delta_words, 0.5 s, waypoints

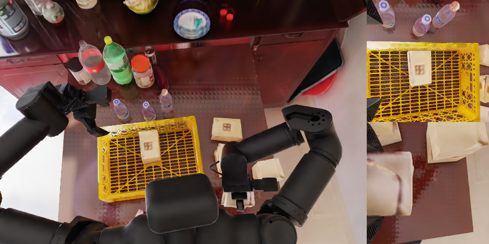R 206 1164 145, 18 98 -3, -2 -3 -100, 90. L -294 982 391, 34 94 3, 9 0 -100, 103. Camera 1313, -2 93 37, 100 2 0

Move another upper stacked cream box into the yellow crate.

R left 49 up 52 away 25 tipaway 2 cw 14 close 7 L right 0 close 1
